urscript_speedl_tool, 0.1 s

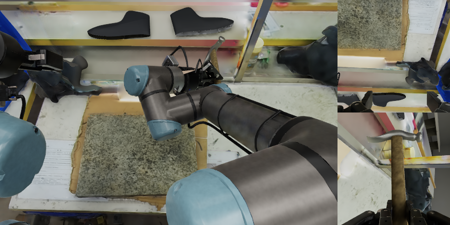R 155 645 515, 77 50 40, 45 -87 22, 25. L -278 416 363, 2 86 51, -100 2 -1, 87. Camera 859, 0 85 52, 100 0 0

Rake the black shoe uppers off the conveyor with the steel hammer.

speedl(in_tool([0.382, 0.040, 0.037, 0.15, 0.39, -0.20]), a=5) # right
rq_move(254) # right
speedl(in_tool([0.000, 0.000, 0.000, 0.00, 0.00, 0.00]), a=5) # left
rq_move(1) # left
